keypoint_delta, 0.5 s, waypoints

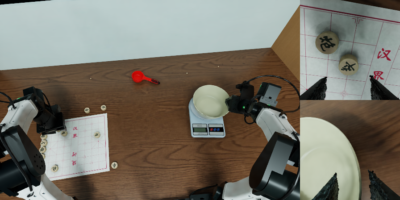R 339 703 390, -17 74 65, 97 26 -5, 32. L -420 755 287, -1 100 3, 96 0 29, 39. Camera 813, -2 87 50, 100 2 0

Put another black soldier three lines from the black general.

R510444467493499499501503500 L571467494504501502493500509
